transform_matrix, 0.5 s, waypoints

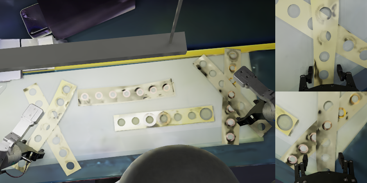R 257 -300 51, 17 14 -98, 62 -78 0, 70. L 207 369 15, 17 -11 -98, -53 -85 0, 56. Camera 113 51 1118, 21 -2 -98, -9 -100 0
right matrix: 0.763 0.624 0.167 0.257 0.609 -0.781 0.138 -0.300 0.216 -0.003 -0.976 0.051; gripper: 0.070
left matrix: 0.831 -0.530 0.172 0.207 -0.518 -0.848 -0.109 0.369 0.204 0.001 -0.979 0.015; gripper: 0.056

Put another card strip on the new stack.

right matrix: 0.805 0.568 0.169 0.253 0.555 -0.823 0.122 -0.313 0.208 -0.004 -0.978 0.050
left matrix: 0.830 -0.530 0.174 0.207 -0.519 -0.848 -0.110 0.369 0.206 0.001 -0.979 0.015; gripper: 0.044
